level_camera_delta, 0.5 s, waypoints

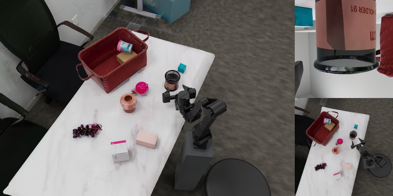R 161 1209 864, -18 25 95, -98 -1 -19, 86. Camera 1298, 0 84 55, 100 0 0

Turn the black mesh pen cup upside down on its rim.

R491513549501500498499
